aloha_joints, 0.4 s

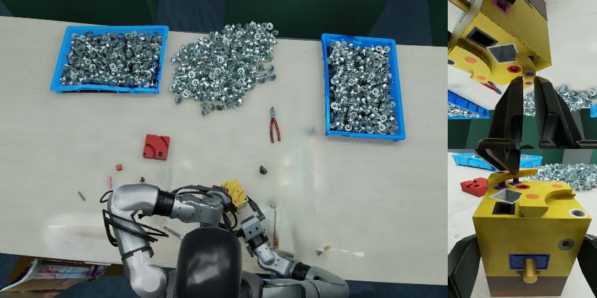R joints -22 -47 70 -9 24 -30 -32, 232 -37 66, 82 56 -10, 56 -83 0, 72. L joints -102 45 -92 -31 35 5 -75, 261 8 117, 48 -10 -87, 19 98 -1, 9. Camera 42 -8 1158, 31 1 -95, 7 -100 1
[-1.779, 0.790, -1.605, -0.548, 0.612, 0.079, -1.303, 0.11, -0.378, -0.815, 1.228, -0.151, 0.425, -0.517, -0.552, 0.88]

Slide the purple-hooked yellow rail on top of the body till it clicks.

[-1.803, 0.777, -1.673, -0.551, 0.620, 0.125, -1.268, 0.00, -0.378, -0.815, 1.228, -0.150, 0.425, -0.517, -0.553, 0.38]
